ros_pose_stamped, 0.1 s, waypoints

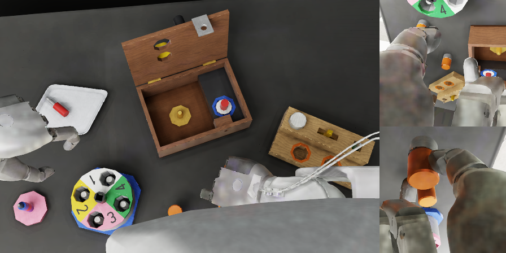R 272 -40 79, 0 0 -100, -71 -71 0, 24, tips -46 -82 195, -45 -113 195, -22 -77 97, -3 -81 92, 17 -86 82. L 362 237 210, -11 -13 -99, 77 -64 0, 35, tips -45 80 196, -43 123 196, -17 81 98, 1 83 91, 21 85 83. Camera 196 38 899, 27 -3 -96, -10 -99 0
right_pose: {position: {x: 0.2722, y: -0.0396, z: 0.0794}, orientation: {x: -0.924, y: 0.382, z: -0.001, w: 0.002}}
right_gripper: {position: 0.0241}
right_thumb: {thumb_x: -0.0459, thumb_y: -0.0818, thumb_z: 0.1946}
right_index: {index_x: -0.0449, index_y: -0.1133, index_z: 0.1951}
right_middle: {middle_x: -0.0220, middle_y: -0.0770, middle_z: 0.0966}
right_ring: {ring_x: -0.0027, ring_y: -0.0808, ring_z: 0.0915}
right_little: {little_x: 0.0170, little_y: -0.0862, little_z: 0.0825}
left_pose: {position: {x: 0.3615, y: 0.2367, z: 0.2101}, orientation: {x: 0.903, y: 0.422, z: -0.077, w: 0.038}}
left_gripper: {position: 0.0349}
left_thumb: {thumb_x: -0.0451, thumb_y: 0.0796, thumb_z: 0.1957}
left_index: {index_x: -0.0432, index_y: 0.1227, index_z: 0.1956}
left_middle: {middle_x: -0.0175, middle_y: 0.0806, middle_z: 0.0982}
left_ring: {ring_x: 0.0010, ring_y: 0.0826, ring_z: 0.0913}
left_little: {little_x: 0.0213, little_y: 0.0849, little_z: 0.0834}

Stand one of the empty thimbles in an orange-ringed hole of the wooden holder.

right_pose: {position: {x: 0.2754, y: -0.0491, z: 0.0958}, orientation: {x: -0.924, y: 0.381, z: 0.002, w: -0.002}}
right_gripper: {position: 0.0000}
right_ring: {ring_x: -0.0028, ring_y: -0.0808, ring_z: 0.0914}
left_pose: {position: {x: 0.3612, y: 0.2365, z: 0.2100}, orientation: {x: 0.903, y: 0.422, z: -0.077, w: 0.038}}
left_gripper: {position: 0.0380}
left_thumb: {thumb_x: -0.0448, thumb_y: 0.0803, thumb_z: 0.1954}
left_index: {index_x: -0.0429, index_y: 0.1219, index_z: 0.1954}
left_middle: {middle_x: -0.0175, middle_y: 0.0806, middle_z: 0.0981}
